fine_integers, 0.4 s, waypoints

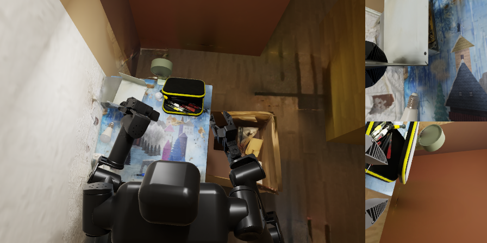R 430 -194 214, 91 24 -35, 26 -96 2, 52. L 487 288 137, 27 59 -76, -95 31 -10, 3. Camera 39 -34 1357, 30 1 -96, 2 -100 0
43037,-19354,21402,-24515,-3502,-17067,5192,48680,28793,13712,-14893,19831,4367,318

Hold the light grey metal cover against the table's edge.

35558,-12336,19351,-24778,-5809,-14280,5003,39010,15964,12817,-9269,22600,2718,0
